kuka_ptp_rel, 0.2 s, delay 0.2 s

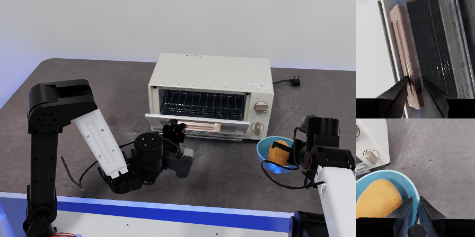R joints -2 25 25 -36 0 17, 222 -311 124, 79 -3 -62, -21 -95 -23, 9. L joints -63 103 29 75 -43 103, 281 -1 137, 93 -36 0, 8 20 -98, 19. Camera -485 -78 734, 80 9 -59, 11 -99 0

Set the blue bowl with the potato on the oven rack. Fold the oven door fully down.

R: PTP_REL {A1 -0.31, A2 0.24, A3 0.15, A4 -0.04, A5 -0.33, A6 0.17}
R: GRIP(0.0)
L: PTP_REL {A1 -0.07, A2 0.14, A3 0.05, A4 0.19, A5 -0.33, A6 0.07}
L: GRIP(0.0)
